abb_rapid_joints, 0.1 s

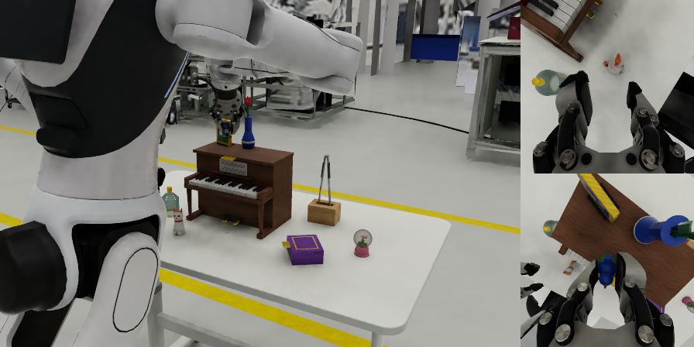R joints 171 68 -175 -103 -20 45 69, 415 33 264, 34 24 -91, 58 -82 0, 21. L joints 58 -16 -7 -125 48 9 -12, 246 145 131, 40 -58 -71, -82 -57 0, 44. Camera -658 -730 565, 81 50 -31, 52 -85 0
T_ROB_R: MoveAbsJ [170.6,68.4,-175.4,-102.9,-19.9,45.2,68.8], vmax, fine, tool0;
T_ROB_R: g_MoveTo 21.1;
T_ROB_L: MoveAbsJ [58.0,-16.5,-7.0,-124.6,48.4,8.9,-12.0], vmax, fine, tool0;
T_ROB_L: g_MoveTo 44.4;

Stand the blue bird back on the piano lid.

T_ROB_R: MoveAbsJ [169.6,70.5,-175.4,-100.0,-20.6,44.3,68.2], vmax, fine, tool0;
T_ROB_R: g_MoveTo 8.1;
T_ROB_L: MoveAbsJ [59.4,-18.2,-5.9,-123.3,49.9,10.9,-11.1], vmax, fine, tool0;
T_ROB_L: g_MoveTo 45.5;
